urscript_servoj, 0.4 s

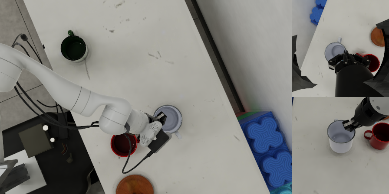R joints 67 94 118 -83 -193 47 168, 582 -101 122, 33 -17 -93, -74 -66 -14, 8. Camera 545 -37 1493, 0 4 -100, 100 -10 0
servoj([1.1706, 1.6330, 2.0580, -1.4522, -3.3672, 0.8232, 2.9272])
rq_move(231)

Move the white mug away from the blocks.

servoj([1.2291, 1.5187, 2.0557, -1.5853, -3.4083, 0.7846, 2.8410])
rq_move(255)
